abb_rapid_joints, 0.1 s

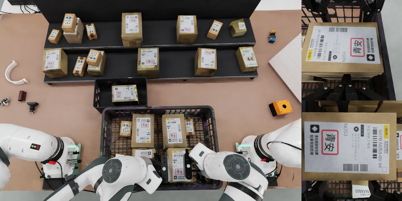R joints 33 -78 76 -158 76 104 -36, -88 -158 161, 1 14 -99, 100 1 1, 79. L joints -15 -63 -94 -141 -98 138 46, -96 -29 165, 1 -53 -85, -100 -2 0, 0. Camera -90 32 1040, 34 0 -94, -1 -100 -1
T_ROB_R: MoveAbsJ [33.0,-77.6,76.4,-157.5,76.1,103.9,-36.3], vmax, fine, tool0;
T_ROB_R: g_MoveTo 78.7;
T_ROB_L: MoveAbsJ [-14.8,-62.7,-93.9,-140.6,-98.1,138.3,45.9], vmax, fine, tool0;
T_ROB_L: g_MoveTo 0.0;

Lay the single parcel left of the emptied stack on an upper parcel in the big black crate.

T_ROB_R: MoveAbsJ [33.9,-77.5,75.5,-158.5,77.6,104.5,-37.7], vmax, fine, tool0;
T_ROB_R: g_MoveTo 79.1;
T_ROB_L: MoveAbsJ [-14.5,-63.8,-94.1,-139.4,-99.2,139.8,46.2], vmax, fine, tool0;
